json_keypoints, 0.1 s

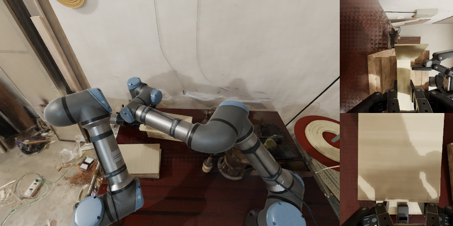R 545 231 108, -1 -9 -100, -99 13 0, 56. L 549 261 81, -12 -99 -3, 0 -3 100, 24. Camera -104 47 923, 66 3 -75, 3 -100 -1
{"right": {"points": [545.9, 242.0, 228.0, 582.0, 226.4, 108.5, 507.0, 235.9, 108.5]}, "left": {"points": [563.8, 380.1, 84.5, 549.1, 260.4, 102.5, 549.2, 261.8, 58.6]}}

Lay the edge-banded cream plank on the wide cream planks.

{"right": {"points": [546.1, 241.8, 227.9, 582.2, 226.2, 108.4, 507.2, 235.8, 108.3]}, "left": {"points": [564.2, 381.7, 83.6, 549.4, 261.8, 107.1, 549.6, 263.6, 52.0]}}
